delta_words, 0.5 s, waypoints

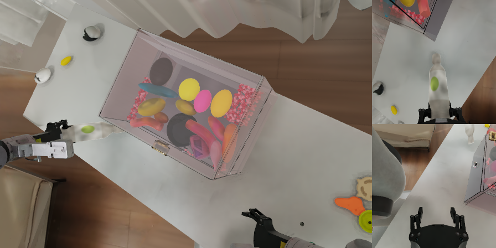R -138 725 -164, -77 63 9, 11 -1 99, 68. L -651 700 75, 6 96 27, -2 27 -96, 37. Camera 847, -37 92 12, 93 37 0

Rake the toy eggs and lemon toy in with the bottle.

R right 0 open 1 L left 82 away 78 tipaway 13 ccw 15 tipleft 2 close 37
